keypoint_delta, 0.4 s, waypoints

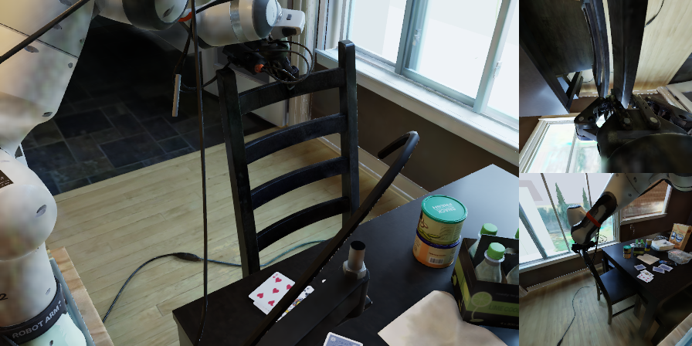R 70 532 1171, 29 93 23, -54 -4 84, 29. Camera 738, 0 56 83, 100 0 0

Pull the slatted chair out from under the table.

R468476546481496542513495493
